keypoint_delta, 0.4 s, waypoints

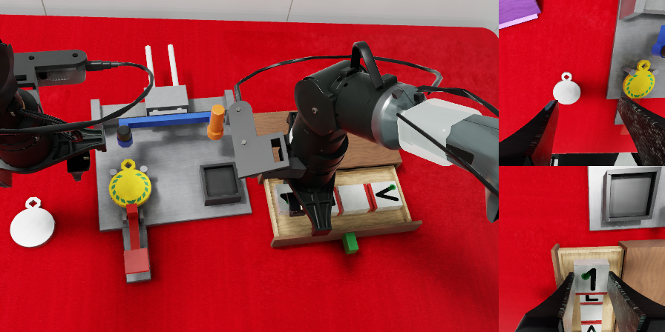R 143 630 307, -2 100 1, -15 -1 99, 40. L -177 589 297, -1 100 7, 98 0 19, 74. Camera 690, 11 87 48, 99 -13 0

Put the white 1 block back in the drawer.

R502504502502499512505500484 L500500500505500501496500499
